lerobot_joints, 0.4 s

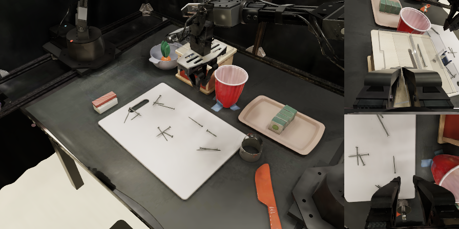R joints -7 17 -1 2 72 -1, 35 -33 118, -1 3 -100, 100 -9 -1, 21. L joints 55 17 14 120 -70 -90, 243 97 124, -42 -70 -58, -90 25 35, 0. Camera -473 -381 619, 52 47 -71, 67 -75 0
{"right_j1.pos": -6.7, "right_j2.pos": 17.2, "right_j3.pos": -1.0, "right_j4.pos": 2.0, "right_j5.pos": 71.9, "right_j6.pos": -0.8, "right_grip.pos": 34, "left_j1.pos": 55.5, "left_j2.pos": 17.3, "left_j3.pos": 14.3, "left_j4.pos": 120.2, "left_j5.pos": -69.7, "left_j6.pos": -90.0, "left_grip.pos": 0}

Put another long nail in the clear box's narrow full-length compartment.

{"right_j1.pos": -2.7, "right_j2.pos": 18.7, "right_j3.pos": 8.0, "right_j4.pos": 1.5, "right_j5.pos": 62.5, "right_j6.pos": 2.9, "right_grip.pos": 34, "left_j1.pos": 55.3, "left_j2.pos": 17.8, "left_j3.pos": 14.8, "left_j4.pos": 121.0, "left_j5.pos": -69.8, "left_j6.pos": -89.7, "left_grip.pos": 0}
